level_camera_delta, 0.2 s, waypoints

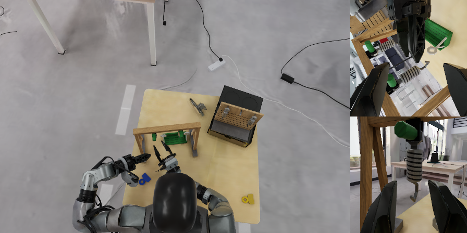R -50 922 285, -51 -31 81, 84 1 53, 32. L -105 892 225, 73 50 45, -58 81 4, 60. Camera 1073, 2 91 42, 100 -2 0

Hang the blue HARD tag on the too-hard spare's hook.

R500500500500500500501 L497518494499507514501
